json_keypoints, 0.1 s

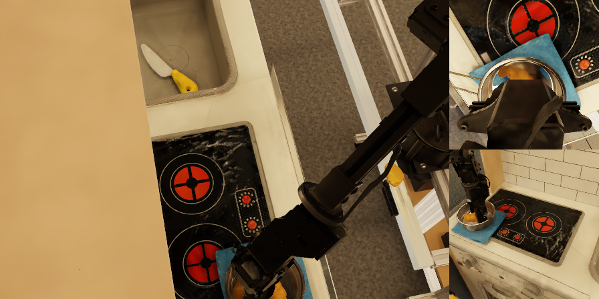R 269 154 29, 1 1 -100, -42 -91 -1, 30. Camera 333 262 700, -7 -40 -91, -99 17 0
{"arm": {"points": [267.9, 152.7, 149.2, 279.0, 176.5, 29.5, 258.3, 131.5, 28.9]}}

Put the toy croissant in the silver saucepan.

{"arm": {"points": [265.1, 152.7, 146.3, 269.6, 162.8, 26.4, 261.3, 144.6, 26.2]}}
